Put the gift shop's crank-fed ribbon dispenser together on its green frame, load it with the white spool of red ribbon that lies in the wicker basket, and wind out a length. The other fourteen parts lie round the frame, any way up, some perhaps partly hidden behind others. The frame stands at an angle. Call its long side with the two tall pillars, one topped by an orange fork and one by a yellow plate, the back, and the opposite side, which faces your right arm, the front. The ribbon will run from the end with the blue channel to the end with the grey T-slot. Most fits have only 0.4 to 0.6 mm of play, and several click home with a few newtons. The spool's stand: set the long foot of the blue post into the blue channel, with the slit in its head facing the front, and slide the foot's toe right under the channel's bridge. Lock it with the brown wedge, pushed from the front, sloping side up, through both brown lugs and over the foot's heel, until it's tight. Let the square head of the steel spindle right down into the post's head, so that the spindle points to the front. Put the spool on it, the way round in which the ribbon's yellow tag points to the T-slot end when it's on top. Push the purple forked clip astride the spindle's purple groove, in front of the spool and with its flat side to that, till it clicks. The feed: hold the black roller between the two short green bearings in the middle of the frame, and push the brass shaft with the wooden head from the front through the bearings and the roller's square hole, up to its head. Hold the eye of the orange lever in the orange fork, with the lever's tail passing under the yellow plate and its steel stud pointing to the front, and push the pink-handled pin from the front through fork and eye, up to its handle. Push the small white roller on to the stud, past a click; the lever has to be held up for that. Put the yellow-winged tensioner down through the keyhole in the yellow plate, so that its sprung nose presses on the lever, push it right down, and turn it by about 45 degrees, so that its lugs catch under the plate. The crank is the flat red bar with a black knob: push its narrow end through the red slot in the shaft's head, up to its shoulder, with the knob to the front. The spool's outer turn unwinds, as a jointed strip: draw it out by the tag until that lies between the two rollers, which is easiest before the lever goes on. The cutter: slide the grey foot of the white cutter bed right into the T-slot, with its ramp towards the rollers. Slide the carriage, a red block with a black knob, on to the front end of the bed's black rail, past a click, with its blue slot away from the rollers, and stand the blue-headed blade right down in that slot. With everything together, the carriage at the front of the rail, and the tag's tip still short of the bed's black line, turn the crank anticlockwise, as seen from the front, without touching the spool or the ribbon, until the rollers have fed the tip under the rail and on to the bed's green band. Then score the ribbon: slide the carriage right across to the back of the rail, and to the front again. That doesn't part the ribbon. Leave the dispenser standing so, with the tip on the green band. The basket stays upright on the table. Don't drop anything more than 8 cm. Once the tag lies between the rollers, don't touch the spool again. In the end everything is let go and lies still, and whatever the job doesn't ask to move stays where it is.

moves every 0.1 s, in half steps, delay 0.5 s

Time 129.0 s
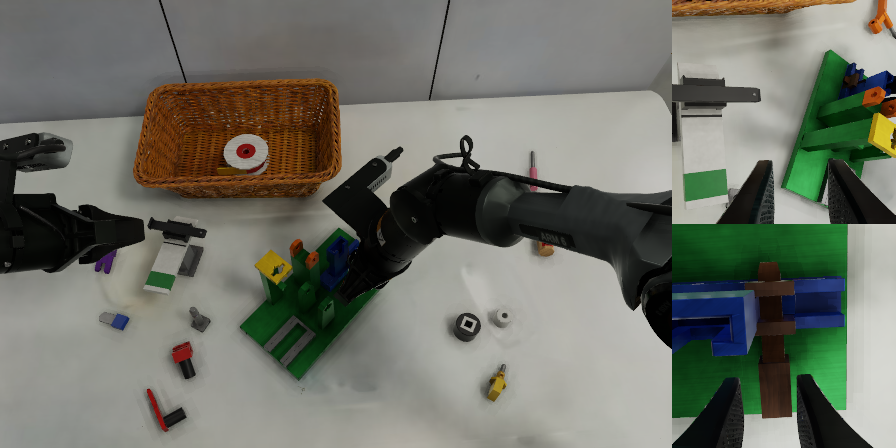C559 R513661329479596517564501576022 L446625325557567548582448476022

R527454464502488494500 L500504502
R529456460503482492500
R532454452505474490500
R534454451507472489500
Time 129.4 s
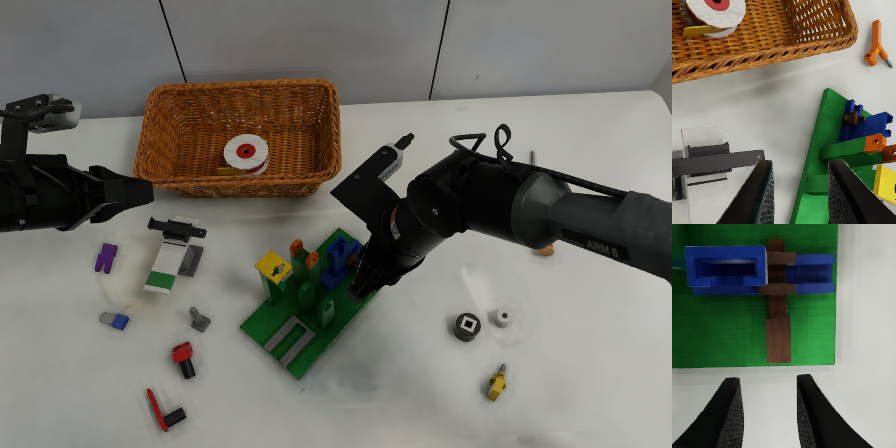C559 R516652326479596518562500578022 L447623335559564550581448472022

R521462460509464487500
R511474469511458485500
R495486482511452483500
R485492493513450483500
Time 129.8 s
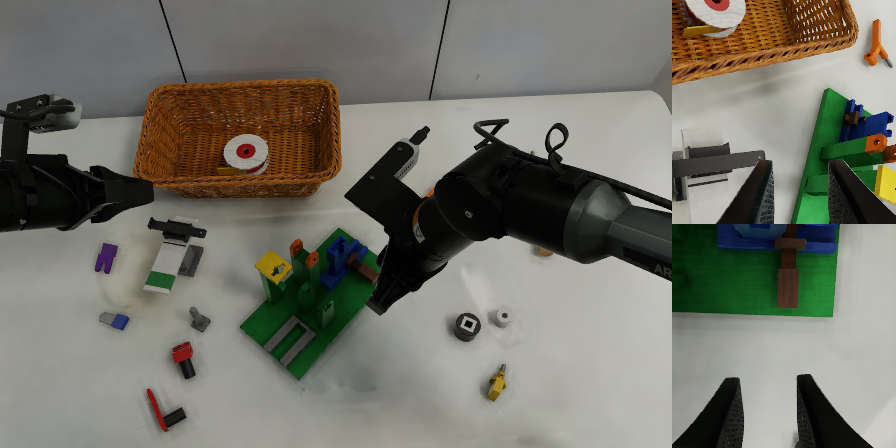C559 R520643320479596518557497582022 L447623335559564550581448472022

R476494500515450485500
R471496506515450485500
R469500506513450483500
R470500504513450483500
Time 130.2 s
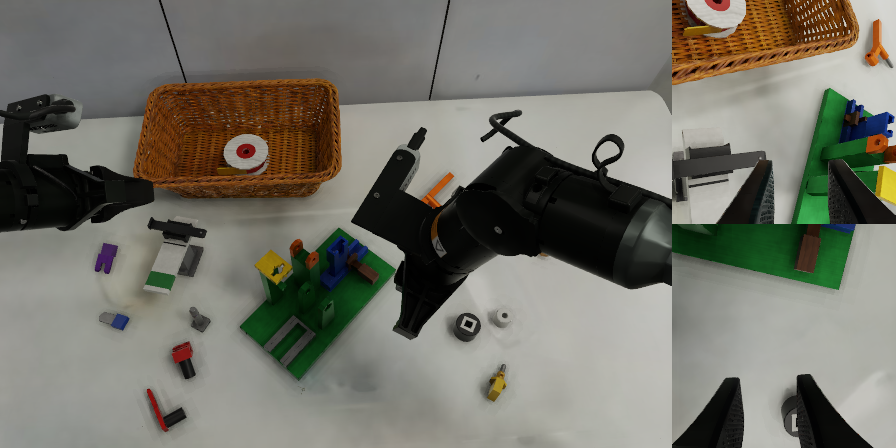C559 R523637313482597518540490591022 L447624335559564550581448472022

R468502501513450483500
R468502501514452481500
R468502501514452481500
R468500501514452481500
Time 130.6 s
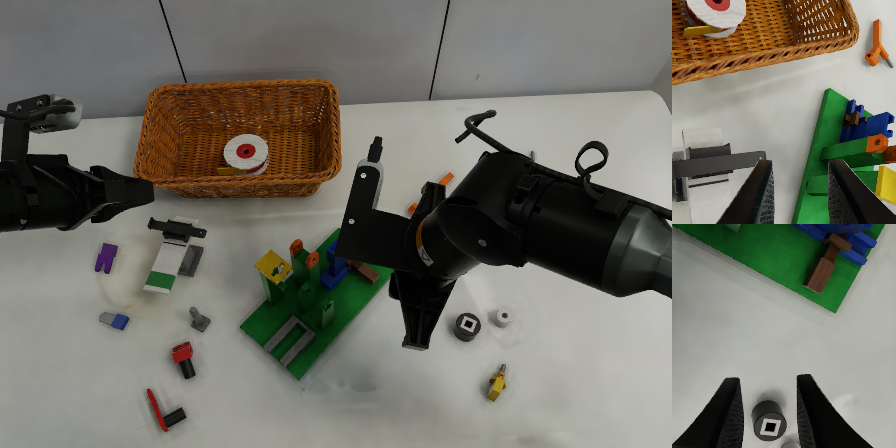C559 R519635313484597520513481597022 L447624335559564550581448472022

R468500501513450483500
R466500501513450483500
R464500499515450483500
R464500497516452481500
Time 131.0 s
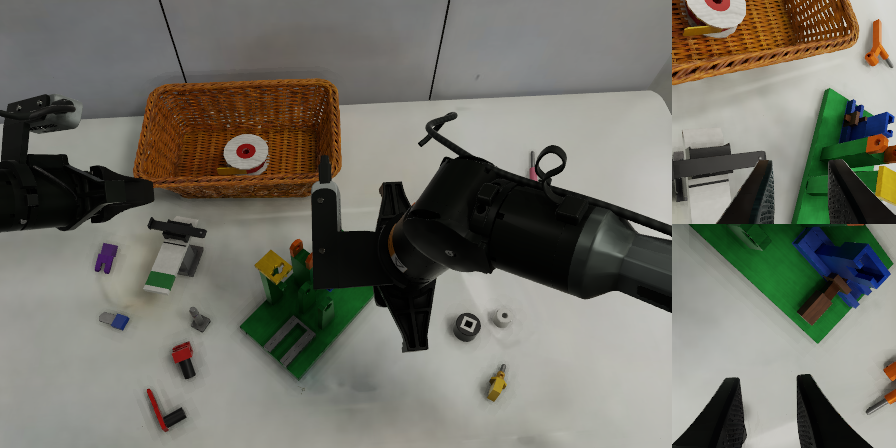C559 R514635313487596523485475596022 L447624335559564550581448472022

R464500497516452481500
R464500497514452481500
R464502495514452481500
R464502495516452481500
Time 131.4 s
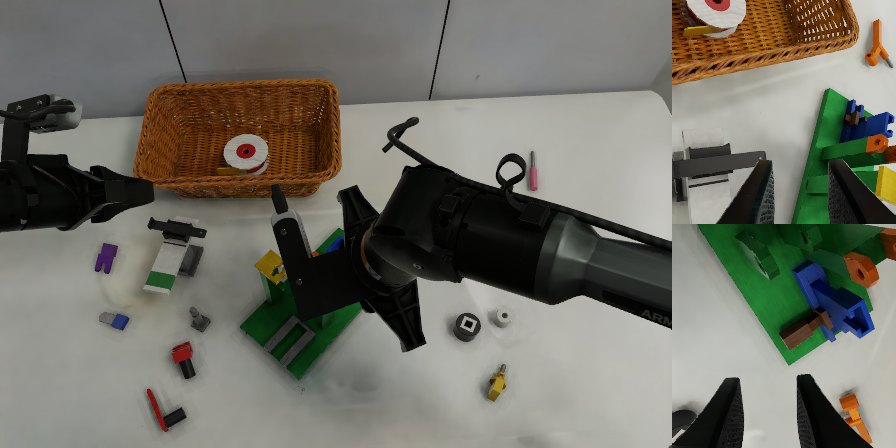C559 R509635312488596526458471586022 L447624335559564550581448472022

R462500493516452481500
R462500493516452481500
R462500493516452481500
R463500491516452479500
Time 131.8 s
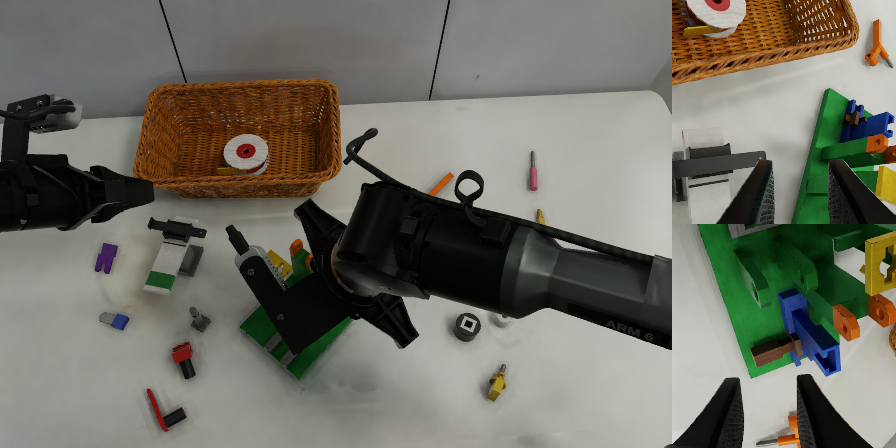C559 R504635311489595530435470570022 L447624335559564550581448472022

R461500489516452479500
R461500489516452479500
R461500487518452479500
R461500487518452479500
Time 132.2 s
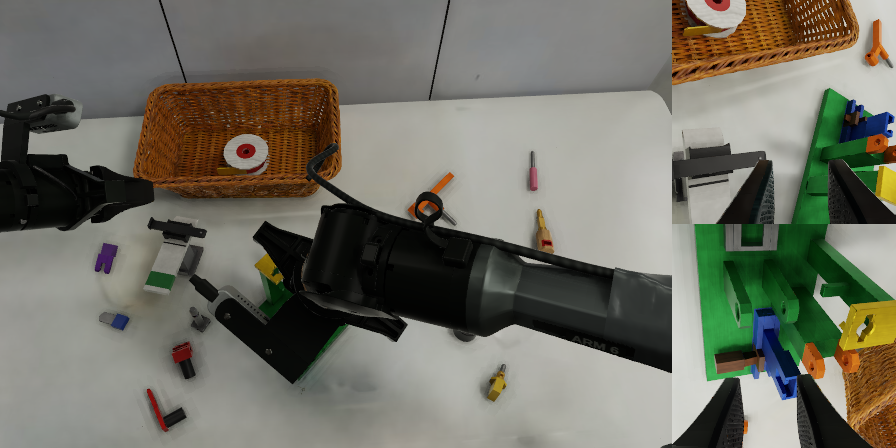C559 R498634310489593535417472548022 L447624335559564550581448472022

R457502489518454479500
R451504490518454479500
R438516497518458481500
R428528502515462483500
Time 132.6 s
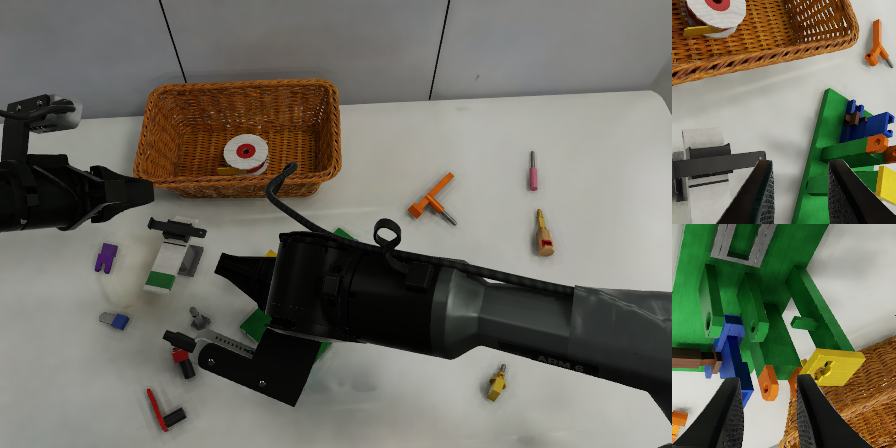C559 R491634308488591539405478523022 L447624335559564550581448472022

R431532507513468485500
R433542511511476489500
R432548517509482491500
R432550519506484494500
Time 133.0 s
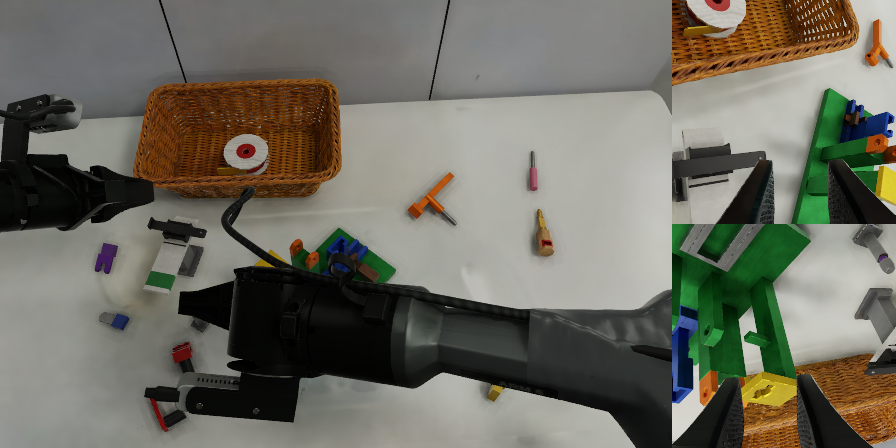C559 R483634306486589544401487496022 L447624335559564550581448472022

R445540514506486496500
R455536514506488498500
R461532515504492498500
R463530513504492500500
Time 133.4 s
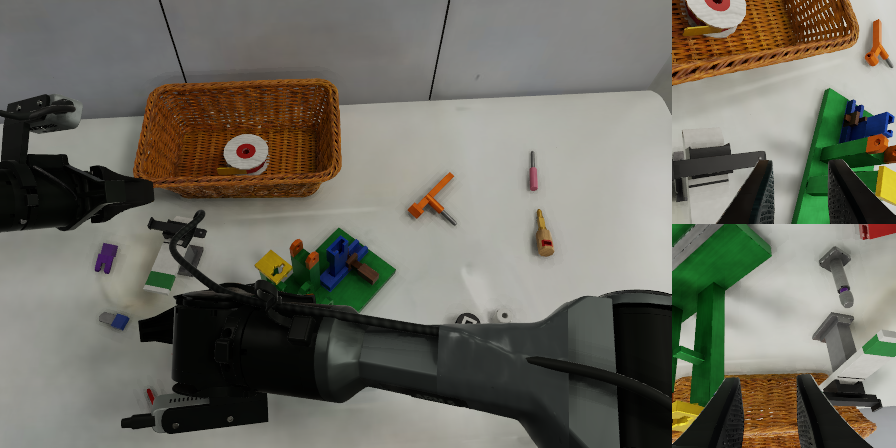C559 R473640307486587547402495480022 L447624335559564550581448472022

R469526514504494500500
R473522512504494500500
R475518510504494500500
R477516510504494500500
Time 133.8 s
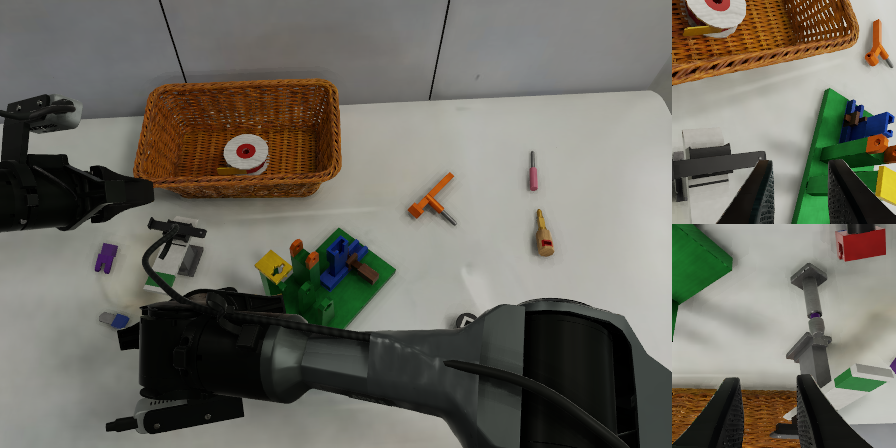C559 R465648309487587548403499475022 L447624335559564550581448472022

R479514510502494500500
R479514508502494500500
R481514509502494500500
R485510507
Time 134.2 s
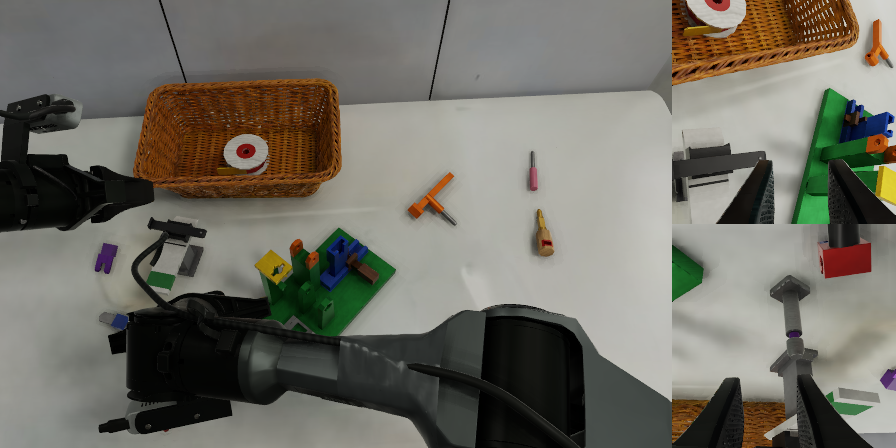C559 R462652310486587548404500473022 L447624335559564550581448472022

R489506507
R491502507
R492502505
R492502505
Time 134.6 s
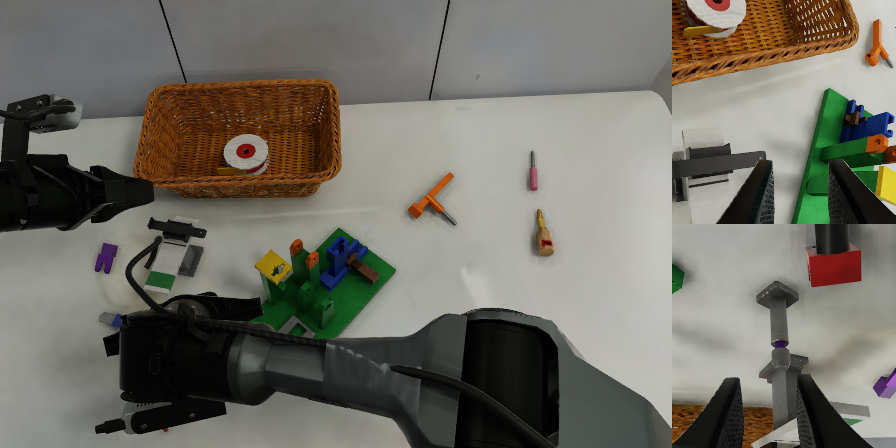C559 R459654310486586548404500472022 L447624335559564550581448472022

R492502505
R494502506
R496500504
hold
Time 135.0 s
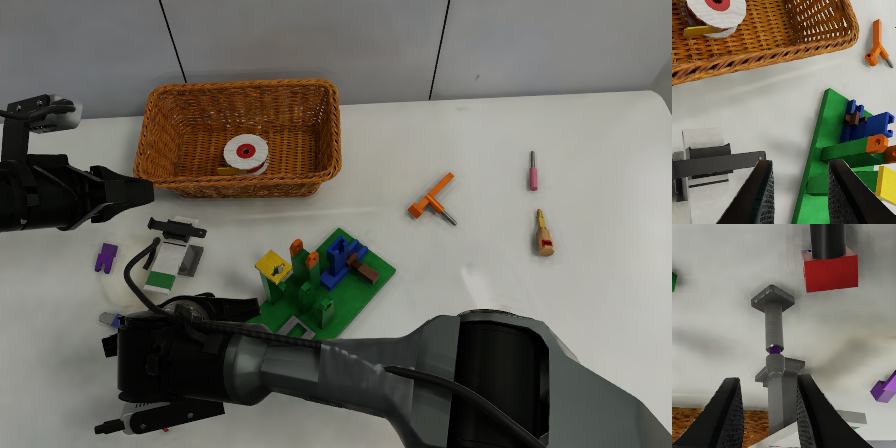C559 R459655311486586548404501471022 L447624335559564550581448472022

hold
hold
hold
R497518510
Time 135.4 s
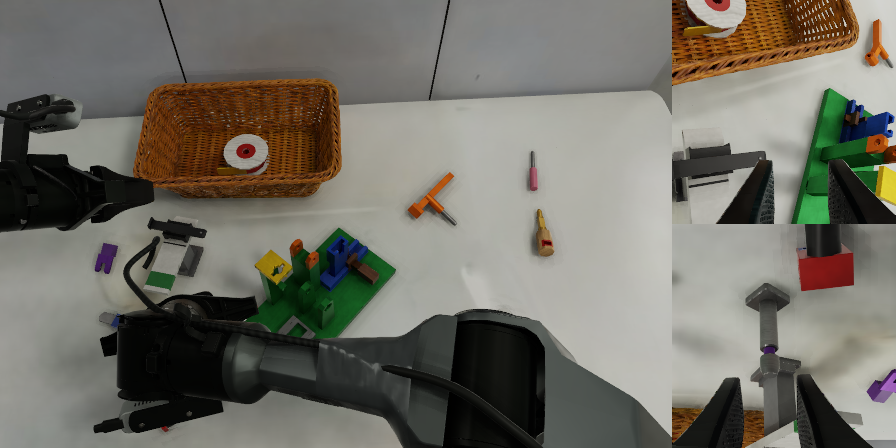C559 R458656311485586548405500470022 L447624335559564550581448472022

R495534518
R497534518
R499532518
R497526514
R495524514
R495520512
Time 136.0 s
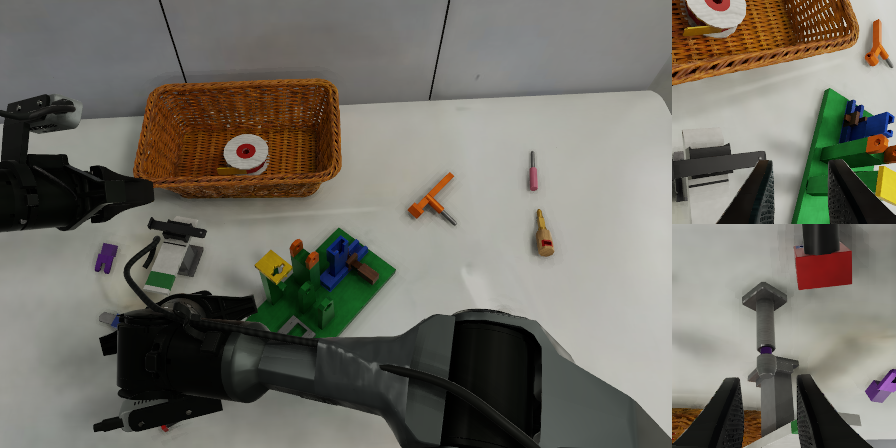C559 R457657312485586548405500470022 L447624335559564550581448472022

R497514508
R497510508
R497510508
R497512510
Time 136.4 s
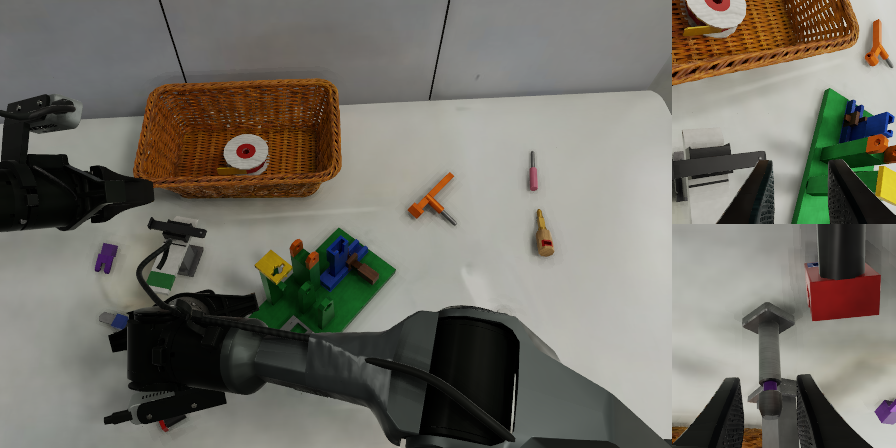C559 R457662315485586548405501469022 L447624335559564550581448472022

R497514510
R498510506
R500506504
hold
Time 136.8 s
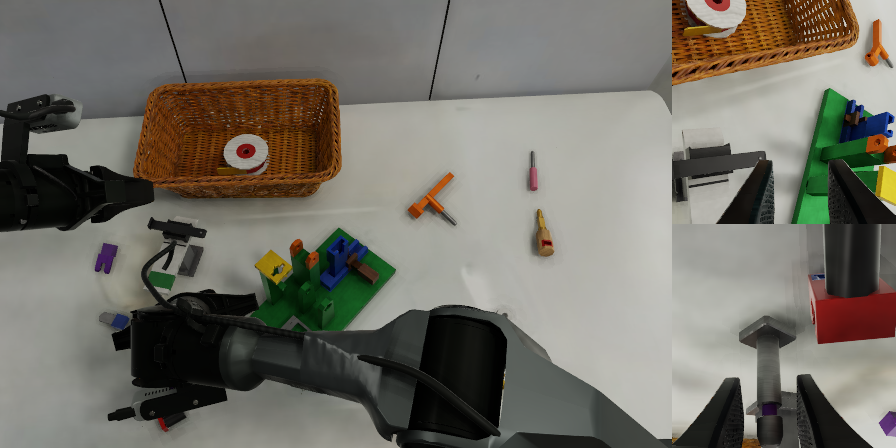C559 R456665316485586548405501469022 L447624335559564550581448472022

hold
hold
hold
R500500500500500500478
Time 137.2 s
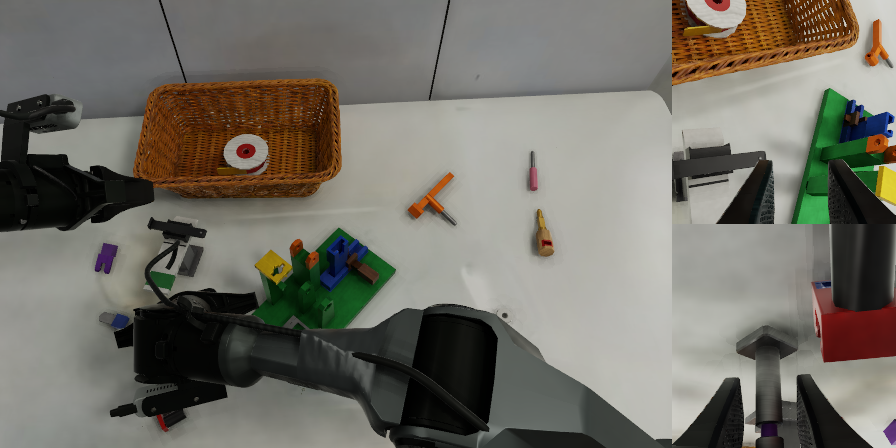C559 R456667317485586548405501469022 L447624335559564550581448472022

R500500500500500500478
R500500500500500500491
R500498500500500500492
R500500500500500500492
R500476496
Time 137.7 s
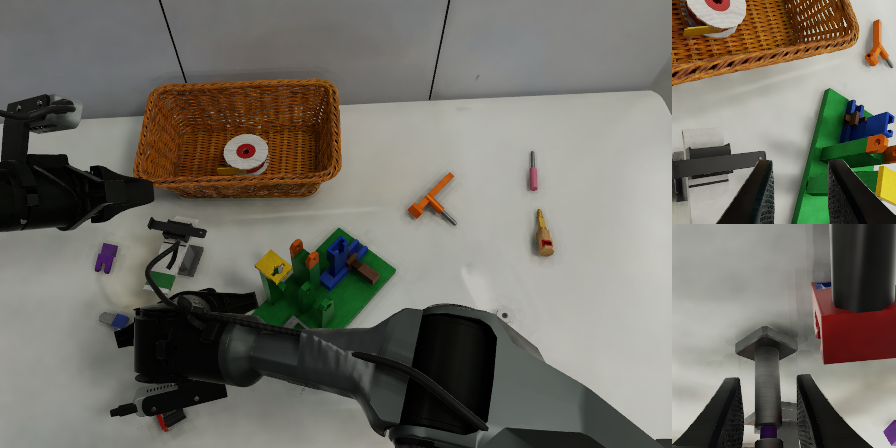C559 R456667317485586548405500469016 L447624335559564550581448472022

R500454494
R509440487498500502491
R520430480496500506491
R530432470493502507491
R539444463489504507491
R546454450481506515491
R549456436474508522491
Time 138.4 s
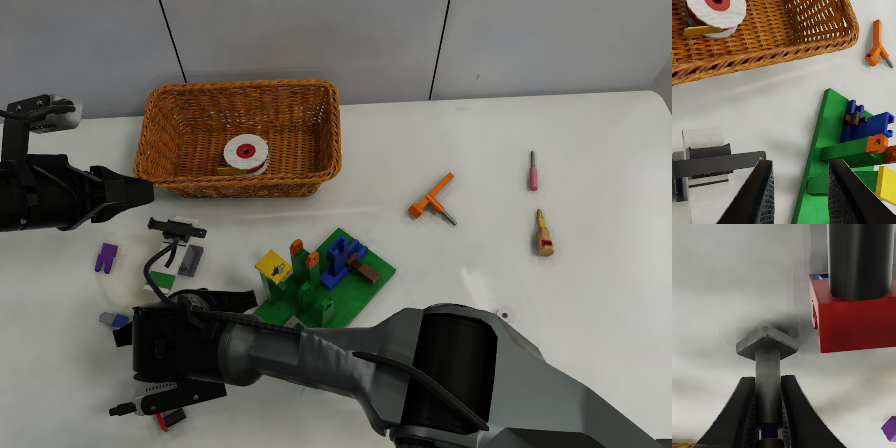C559 R456665318484586549405500469009 L447624335559564550581448472022

R537464445476508522491
R522474446474512528491
R511484443471514532491
R503490442467516535491
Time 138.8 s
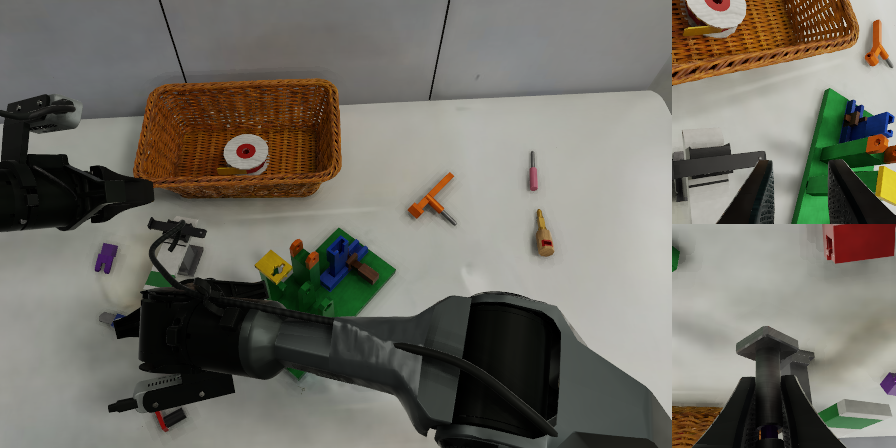C559 R461655315482587547405497470009 L447624335559564550581448472022

R496492448467520537491
R492488455467522537491
R491486459467524537491
R493480465469526538491 L508508521497494508512
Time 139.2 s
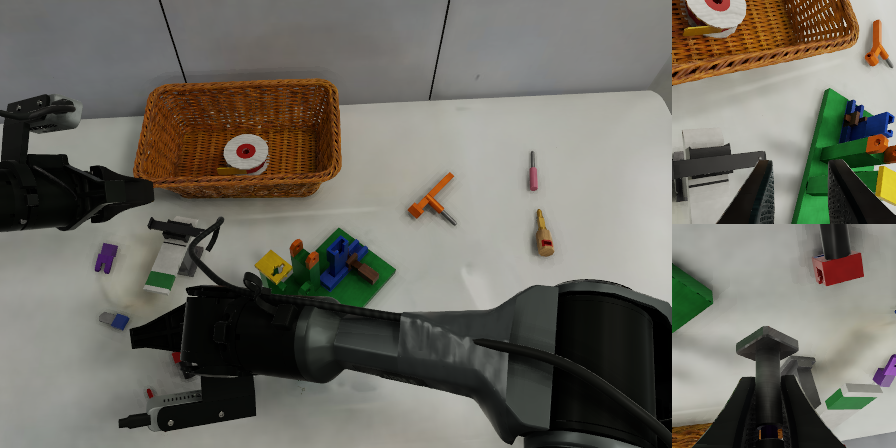C559 R466650306474589537405482475009 L447624335559564550581448472022

R494478471469528538491 L517516541495490518511
R496474478471530538491 L519528558490484527518
R499472484471530538491 L517538566485480533513
R501470490473530536491 L518540570487478533519
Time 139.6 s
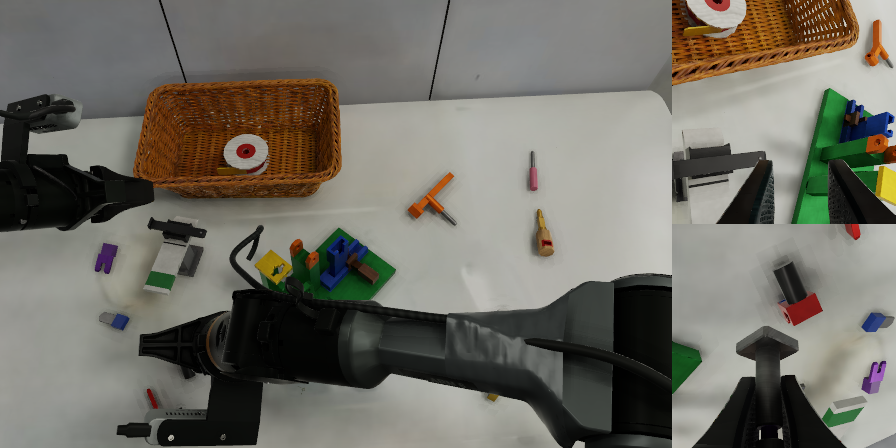C559 R466650298460588525408462488009 L447624335559564550581448472022

R502470496475530532491 L520538574491478531513
R502474498482524527491 L515526561496482526507
R506474502486524525491 L517526564498482524513
R510474505486526525491 L521528566500482524513
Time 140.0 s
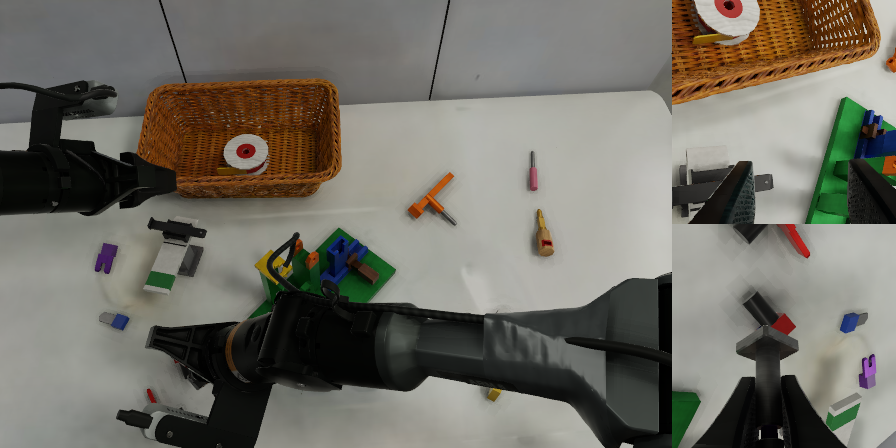C559 R466648294447583519417445508010 L451626341550571549586455477041

R509474507486524523491 L523526564500484522507
R511474511484526525491 L523530566502484522513
R515474513484528525491 L525532568504484522513
R517474515486528523491 L523530564506484521507
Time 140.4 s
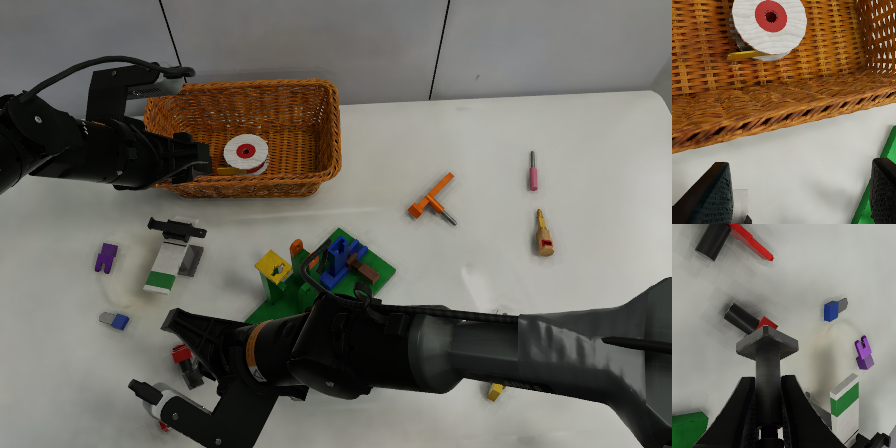C559 R466646293438576518428436526010 L455633352533581548594469488060

R519474518486528525491 L523534564504484522500
R522474522486530525491 L521538566504482524500
R522476522486530523491 L517540562502484524500
R530474526488534525491 L507526537501488518500
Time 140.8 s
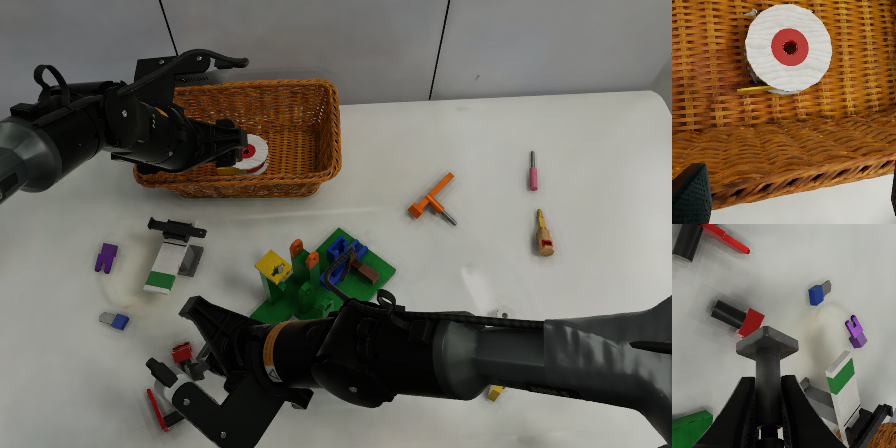C559 R468644294433571521439430538010 L460640361519585548598481497078

R537472533488538527491 L497508516501494510500
R549472540490542529491 L494494506502496504500
R555472545490544529491 L494488504
R562474547490546529491 L494490504
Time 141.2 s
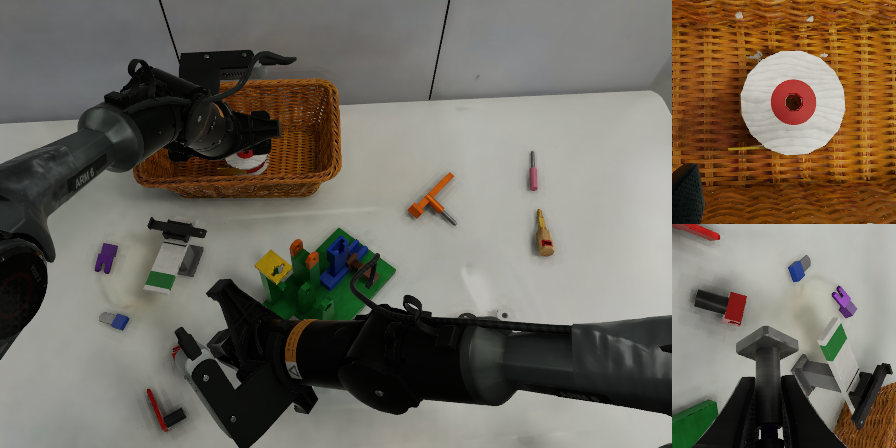C559 R471641297429565527453427550010 L465647372504586551600493505082

R568476550492548527491 L494490502
R576478550494548528491 L496492502
R580478551494550526491 L498492502
R557482535496536520491 L500494502
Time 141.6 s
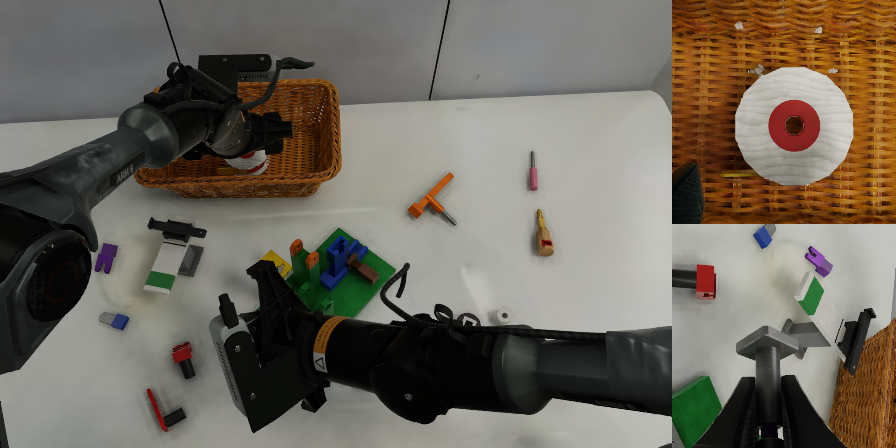C559 R477639302427558537472426561010 L466651375498586550600498508082

R559486535499534518491 L500494502
R569488538499536518491 L500496500
R562490533499532514491
R561500541501536514491
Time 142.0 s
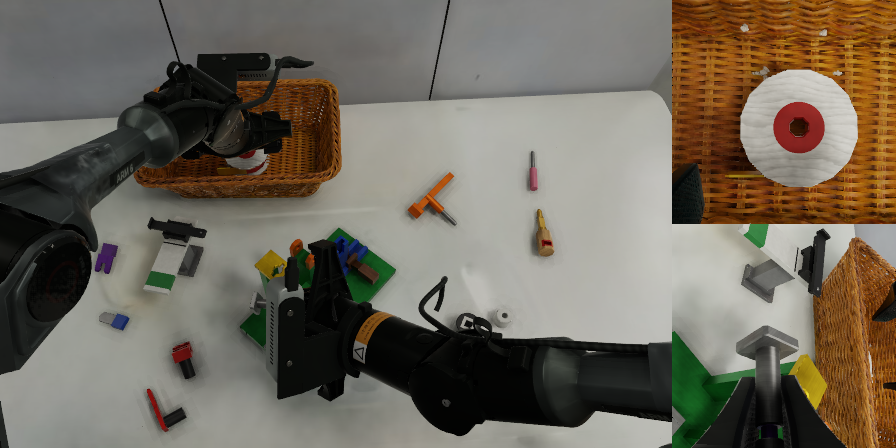C559 R487636309432550553498426567009 L465650375497586550600499508082

R562508551503538516491
R553510544503532514491
R542526548501530512491
R528536546503526510491
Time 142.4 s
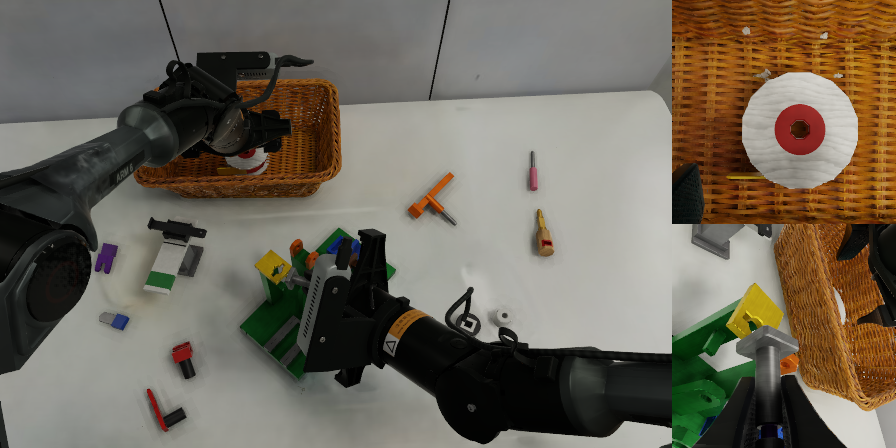C559 R496635314438546564516427567010 L465650375497586551600499509082

R524538546503524508491
R517526535504518506491
R508522525504510506491
R501518518504506506491
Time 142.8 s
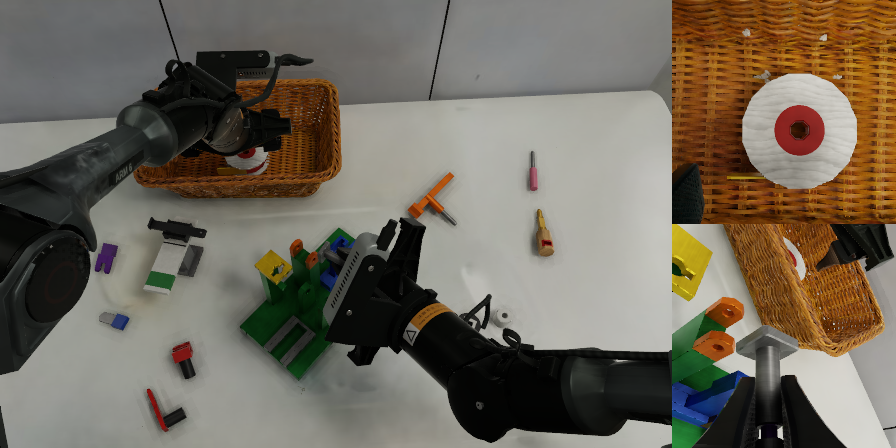C559 R504636321448540575533428561009 L465649375497586551600499509082

R495516516504504506491
R495512512504504506491
R495510512504502506491
R495508512504502506491
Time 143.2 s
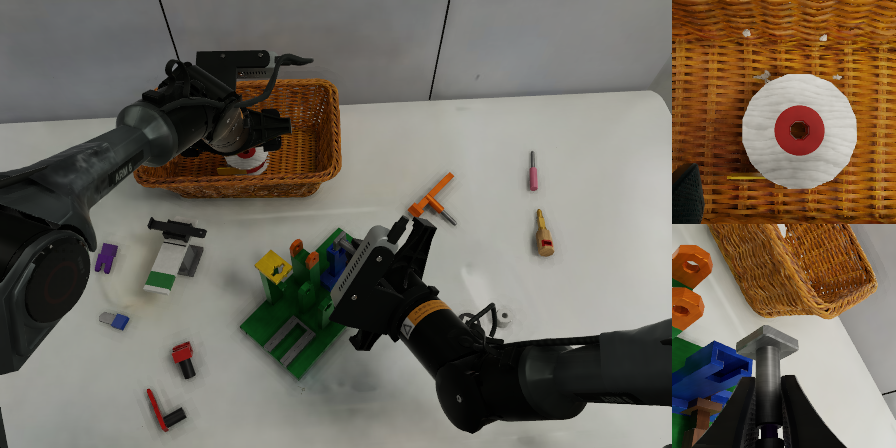C559 R508643327456539581541428556010 L465649375497586551600499509082

R495508512504502506491
R495508510504502506491
R497504508504502506491
R498498506
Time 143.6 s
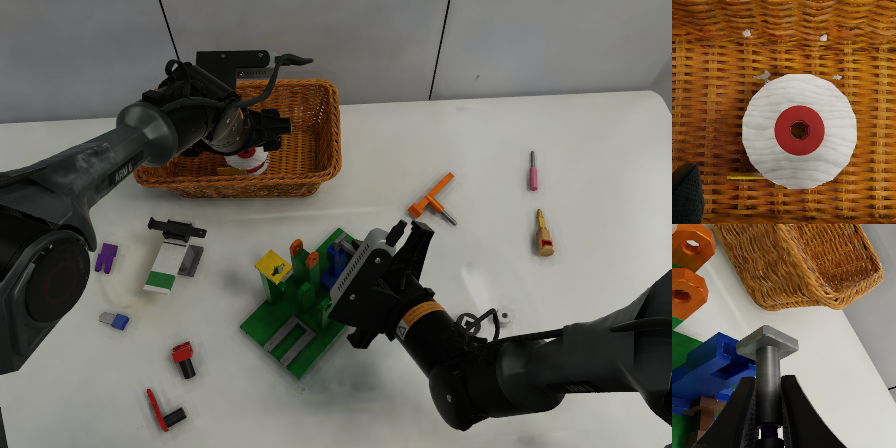C559 R508647329457538582543429555010 L465649375497586551600499509082

R498494506
R498492504
R498492504
R498494504
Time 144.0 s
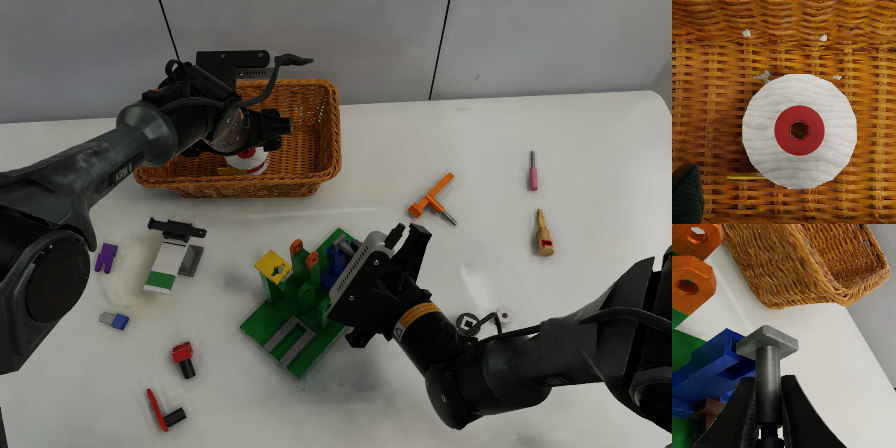C559 R508650330457537582544429555010 L465649375497586551600499509082

R498494502
R500496502
hold
hold
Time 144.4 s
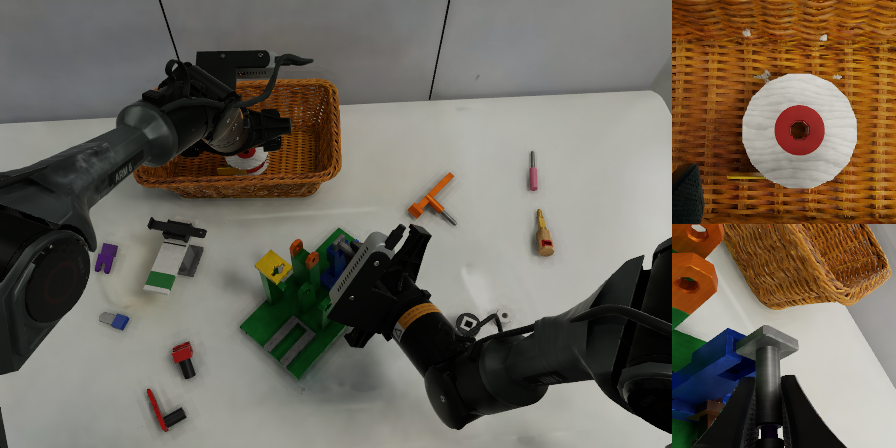C559 R508650331457537583544429555010 L465649375497586551600499509082

hold
R500500500
R500502500
hold
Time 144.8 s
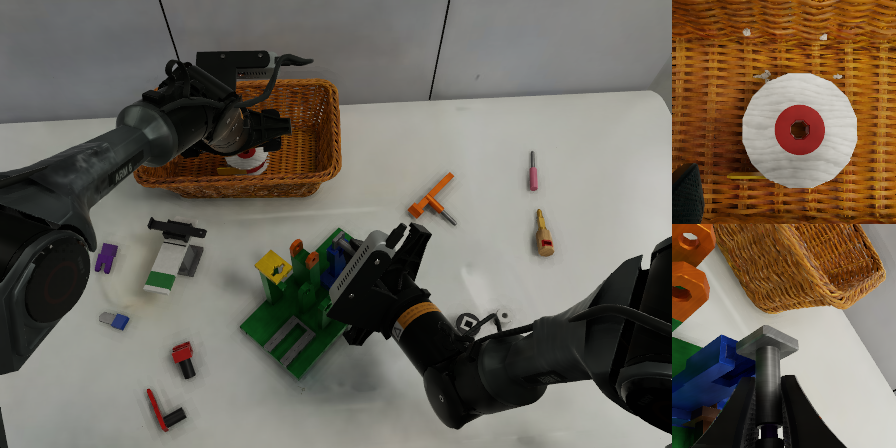C559 R507649331457535583546429554010 L465650375497586551600499509082

R500504500
R500506500
R500508500
R500510500
R498510500
R500508500
R500508500
R500506498
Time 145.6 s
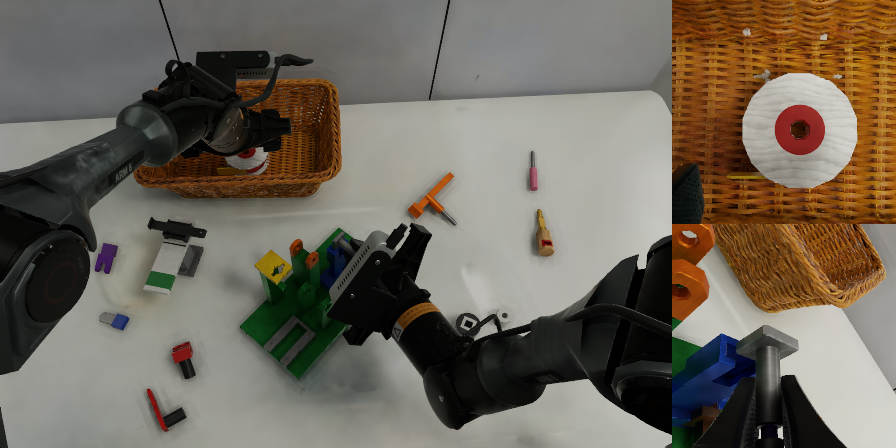C559 R508650331457535583546429554010 L465650375497586551600499509082

R500504498
R500504498
R500504498
R500504498
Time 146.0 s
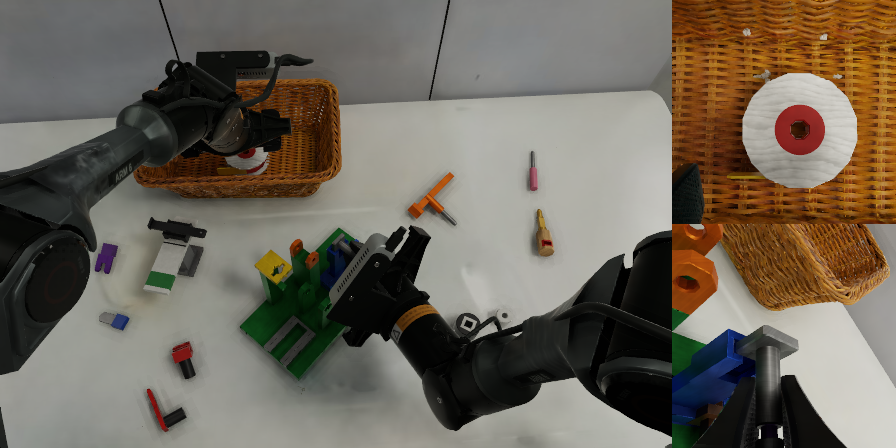C559 R507651331457535583546429553010 L465650375497586551600499509082

R500504498
R500504498
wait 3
R500508500
R502514500
R500514500
R500514500
R500516500
R500516500
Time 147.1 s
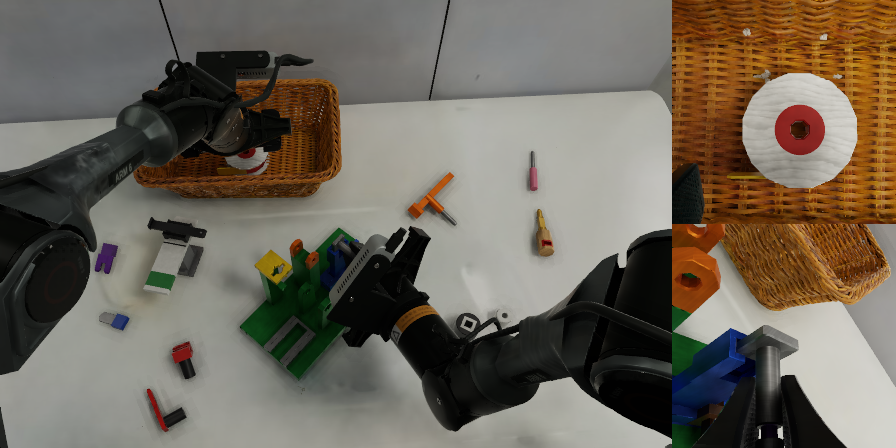C559 R507651331457535583546429553010 L465650375497586551600499509082

R500516500
R500518500498498498491
R500514500
R500510500
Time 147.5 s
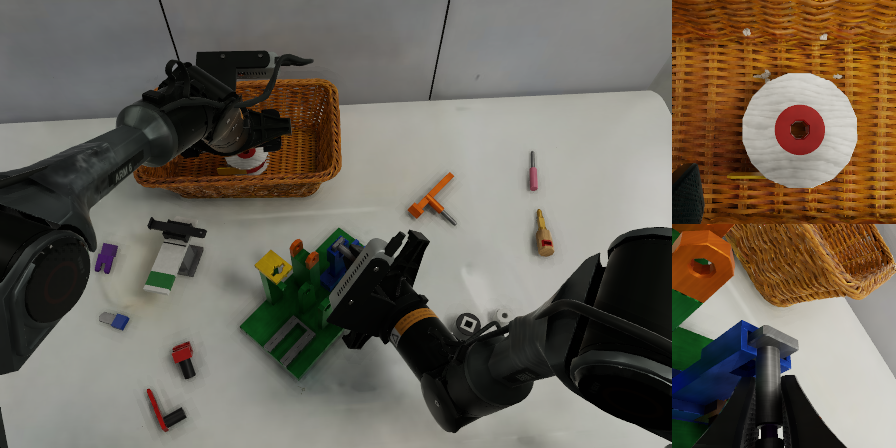C559 R507653331457535583546429553010 L465650375497586551600499509082

R500504500
hold
hold
R500502500498500500514
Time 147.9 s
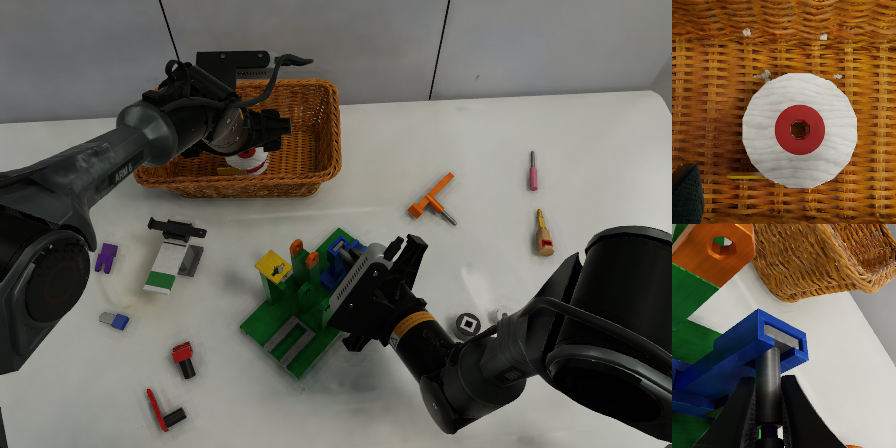C559 R507656331457535583546429554010 L465650375497586551600499509082

R500502500498500500509
R500502500498500500506
hold
hold
hold
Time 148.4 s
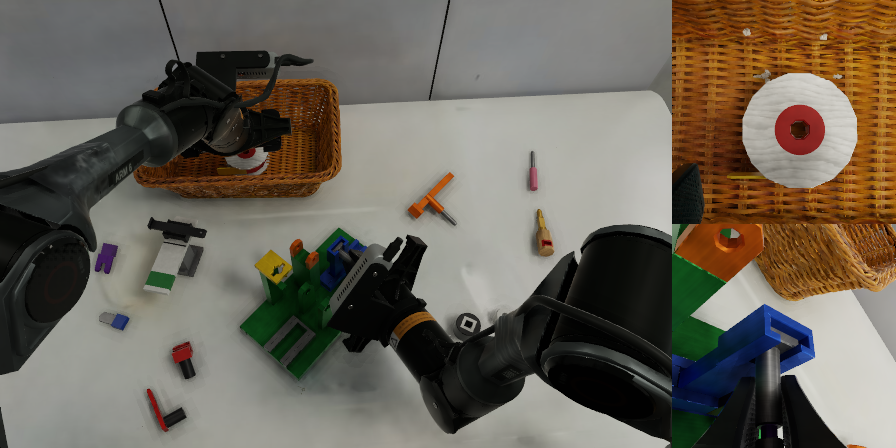C559 R507656331457535583545429554011 L465650375497586551600499509082

L499516508486502501500
L499532518472504500500
L498544520464506499500
L497554514460506499500
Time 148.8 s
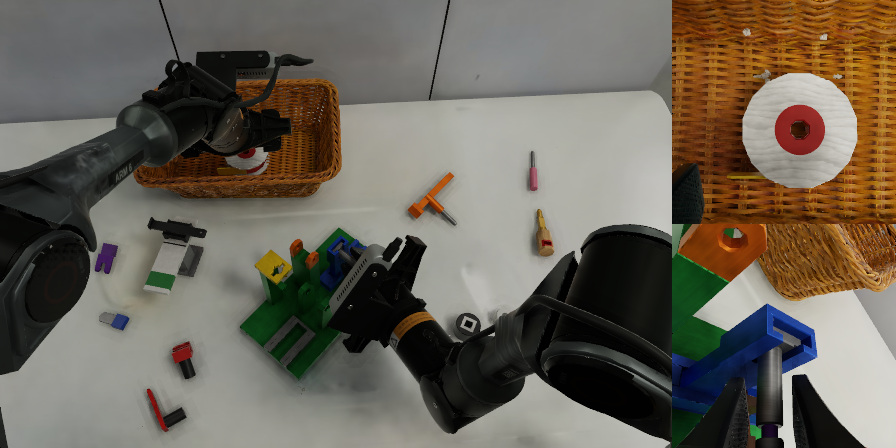C559 R507657331457536583545429554019 L465650375497586551600499509082

L496542504470504500500
L498536500478502498500
L500532502484500499500
L502530506486500499500
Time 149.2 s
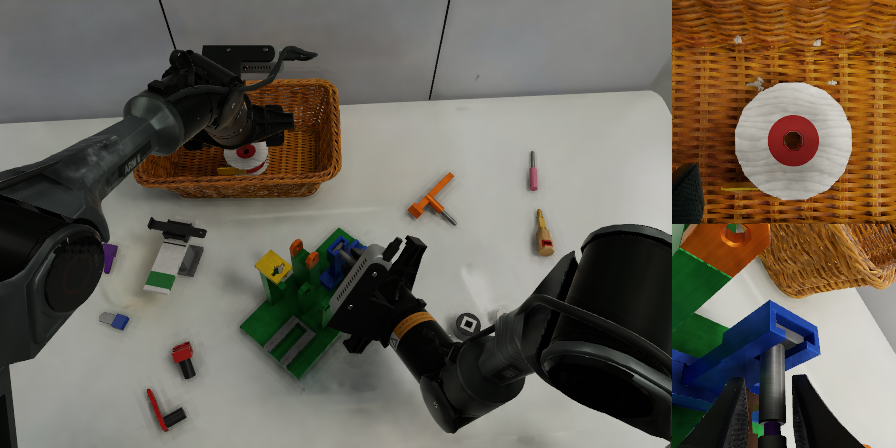C559 R507657331457536582545429555019 L466651378497589545600500506082

L500524502490500499500
L498522500492500499500
L498522500
L498522502
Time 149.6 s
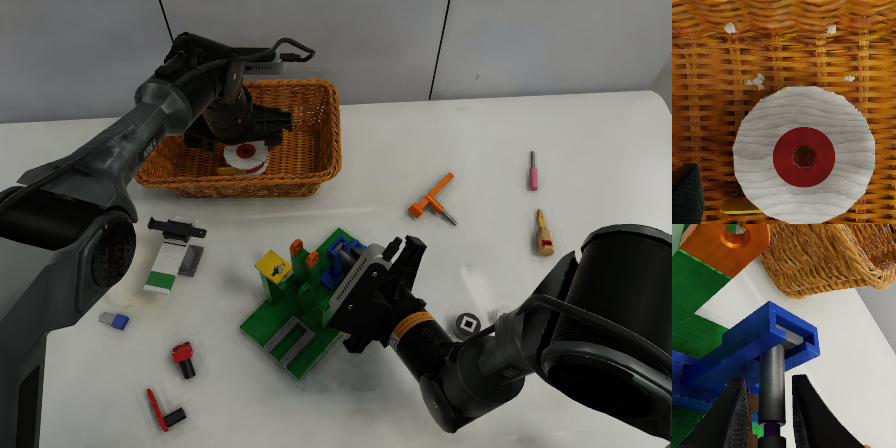C559 R507657331457536582545429555019 L465657380498595532600501504082

L498524502
L498522504
L500516504
L500510504
